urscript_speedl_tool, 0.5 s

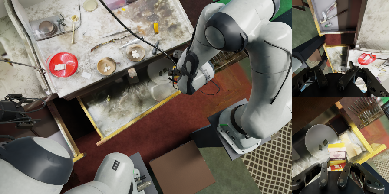R 191 1153 431, -4 100 5, 100 5 -8, 54. L -467 854 164, 36 91 19, -47 0 88, 88. Camera 1021, 0 97 25, 100 0 0

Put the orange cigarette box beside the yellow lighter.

speedl(in_tool([0.000, 0.000, 0.000, 0.00, 0.00, 0.00]), a=5) # right
rq_move(99) # right
speedl(in_tool([0.000, 0.000, 0.000, 0.00, 0.00, 0.00]), a=5) # left
rq_move(1) # left
